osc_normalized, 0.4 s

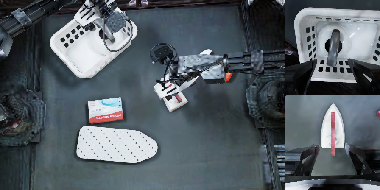R 44 -101 99, 0 0 -100, 45 -89 0, 52. L 287 133 154, 4 0 -100, -66 75 -3, 62. Camera -170 14 927, 24 0 -97, -6 -100 -1

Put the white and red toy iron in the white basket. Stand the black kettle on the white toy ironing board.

[0.000, 0.000, 0.000, 0.003, 0.002, -0.002, -0.63, 0.041, 0.048, -0.017, 0.030, 0.033, -0.095, -1.00]
